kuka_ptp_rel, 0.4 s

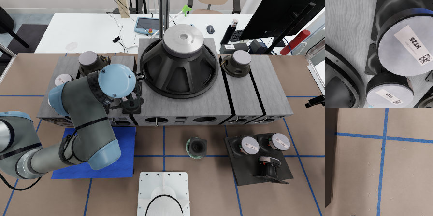R joints 87 -98 99 -86 133 2, 443 -808 186, 0 -3 -100, 7 -100 3, 87. L joints -33 -133 -121 -63 -75 98, 517 157 321, 58 16 -80, -26 96 0, 87. Camera 165 11 811, 39 -1 -92, -1 -100 1

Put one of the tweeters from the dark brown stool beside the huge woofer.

R: GRIP(87.6)
L: PTP_REL {A1 -5.90, A2 2.96, A3 -6.85, A4 3.11, A5 -4.34, A6 4.06}
L: GRIP(87.6)
